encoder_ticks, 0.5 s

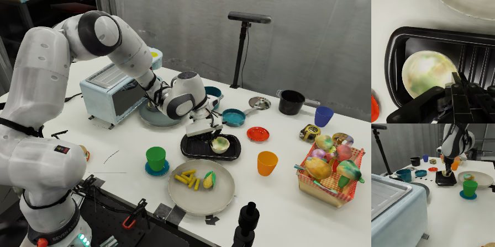R joints 22 47 -32 -115 28 164 -55, 605 -174 52, 12 -26 -96, -48 83 -28, 3. Camera -200 -504 891, 67 37 -64, 49 -87 0
2296,2580,1681,740,2363,3911,1421,3

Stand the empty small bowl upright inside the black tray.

2270,2605,1708,766,2378,3937,1414,0
